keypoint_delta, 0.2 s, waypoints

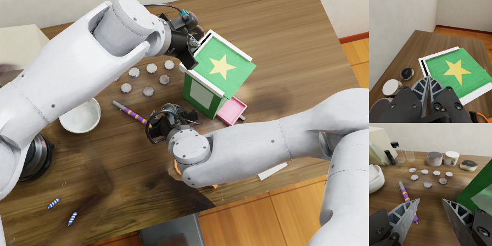R -30 796 270, -30 65 70, 92 -1 40, 45. L 54 644 383, 58 74 35, 51 1 -86, 0. Camera 870, 4 96 28, 100 -4 0

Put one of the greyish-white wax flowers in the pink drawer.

R460512537507498510519498503 L500503498498501501498501501
